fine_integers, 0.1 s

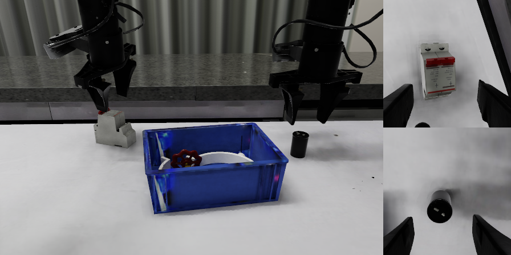R 448 -228 79, 10 1 -99, 13 -99 0, 51. L 512 131 103, 30 9 -95, 88 -40 24, 59. Camera -11 -19 252, 92 -1 -38, -1 -100 -1
44837,-22821,7854,-31288,-2034,-1589,5126,51185,13092,10295,25102,16680,4673,5910

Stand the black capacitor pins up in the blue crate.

44791,-22363,7761,-31278,-1997,-1396,5160,51184,13092,10298,25096,16689,4672,5816
